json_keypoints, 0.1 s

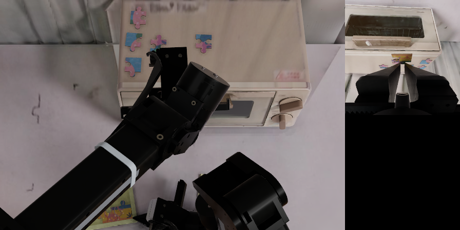R 272 61 12, 23 91 -34, -97 24 0, 0. L 422 -12 254, 64 1 -77, -1 100 1, 7. Camera 7 3 1112, 41 -1 -91, -3 -100 0
{"right": {"points": [244.3, -48.8, 53.1, 281.2, 58.2, 12.1, 261.8, 63.0, 12.0]}, "left": {"points": [345.6, -14.1, 346.6, 421.9, 1.2, 254.2, 422.3, -26.1, 254.1]}}

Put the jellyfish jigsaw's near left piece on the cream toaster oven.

{"right": {"points": [244.2, -48.8, 53.2, 281.0, 58.3, 12.2, 261.6, 63.1, 12.1]}, "left": {"points": [371.3, -32.0, 346.8, 447.8, -21.2, 254.4, 447.8, -41.2, 254.2]}}
